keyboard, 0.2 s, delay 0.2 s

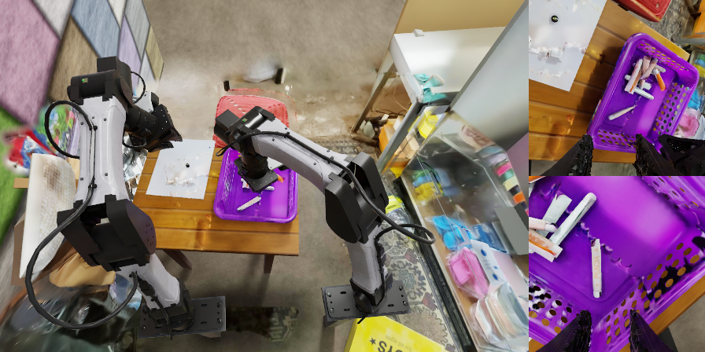R -27 730 392, 3 100 2, 56 0 -83, 26. L -226 607 451, 34 90 27, 84 -42 33, 29. Camera 855, -1 87 50, 100 1 0

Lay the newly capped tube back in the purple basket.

-
